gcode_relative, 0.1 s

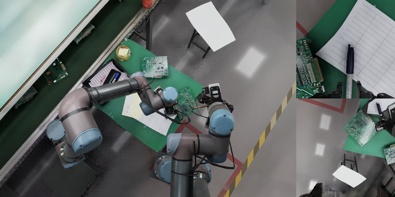R 379 -376 423, 49 -1 -87, 2 100 0, 88. L 348 -186 44, 0 0 -100, -46 89 0, 25. Camera 65 -165 1467, 20 7 -98, 34 -94 1

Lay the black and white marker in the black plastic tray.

T2 G91 G1 X0.1 Y0.0 Z-3.6 A0.0 B0.0 C0.0 S24.5
